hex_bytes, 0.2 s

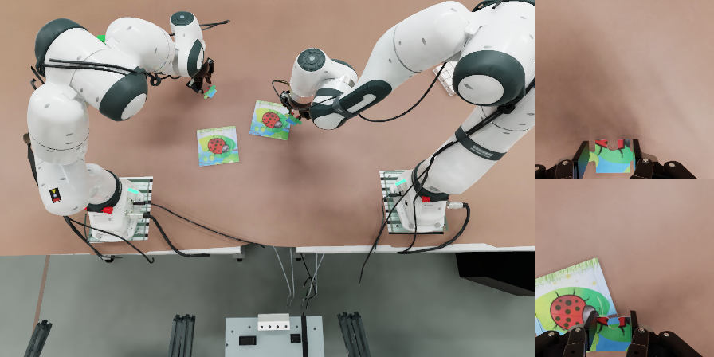R 93 1075 575, -4 99 10, 86 8 -51, 39. L -254 1138 729, 0 100 0, 53 0 85, 49. Camera 1165, -1 96 30, 100 1 0

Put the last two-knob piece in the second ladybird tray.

61E5BE81880E82061DAE180080080080080080074A
